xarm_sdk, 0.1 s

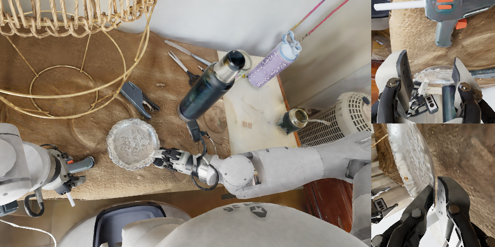R 301 15 47, 42 70 -58, -30 -50 -82, 2. L 261 232 85, 11 -34 -93, 95 31 0, 49. Camera 148 195 705, 33 -38 -86, -13 -92 36
right.set_servo_cartesian([300.7, 14.9, 46.6, -125.4, -0.1, -31.1])
right.set_gripper_position(14)
left.set_servo_cartesian([261.3, 231.8, 84.8, -179.7, 21.0, 108.2])
left.set_gripper_position(333)

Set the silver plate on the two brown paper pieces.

right.set_servo_cartesian([300.7, 16.0, 51.7, -125.0, 0.1, -31.1])
right.set_gripper_position(0)
left.set_servo_cartesian([261.3, 231.8, 84.7, -179.7, 21.0, 108.2])
left.set_gripper_position(339)
